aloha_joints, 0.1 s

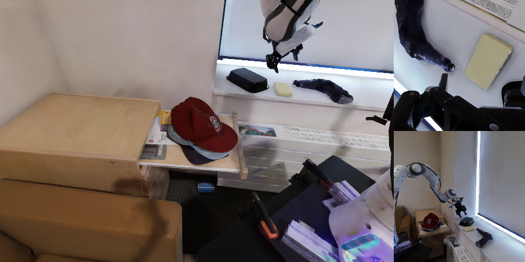R joints -16 30 -13 -108 -42 138 20, 543 -400 194, -12 -55 -82, 28 78 -56, 90. Camera 65 408 489, 63 -45 -63, -54 -84 6
[-0.284, 0.517, -0.226, -1.878, -0.731, 2.415, 0.355, 1.00]

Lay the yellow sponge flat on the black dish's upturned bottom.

[-0.523, 0.664, -0.083, -1.594, -0.308, 2.275, 0.121, 1.00]
